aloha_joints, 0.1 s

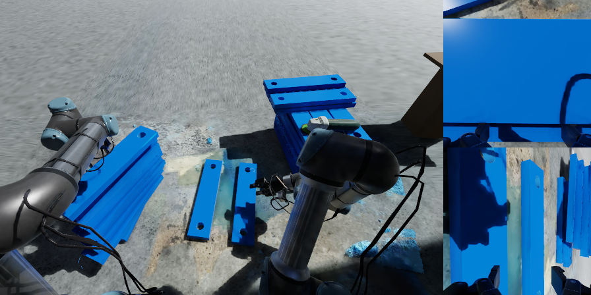R joints 64 -50 123 -141 -36 -26, 537 -180 134, 17 82 -54, 11 53 84, 66. L joints 100 -73 90 -107 -90 -51, 566 541 389, 0 0 -100, -88 48 0, 87. Camera -62 -12 1117, 68 0 -73, -3 -100 -2
[1.751, -1.278, 1.574, -1.870, -1.572, -0.894, 1.00, 1.116, -0.878, 2.140, -2.459, -0.625, -0.451, 0.75]

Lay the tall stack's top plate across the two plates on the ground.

[1.749, -1.276, 1.573, -1.867, -1.575, -0.894, 1.00, 1.253, -0.936, 2.265, -2.763, -0.483, -0.151, 0.75]
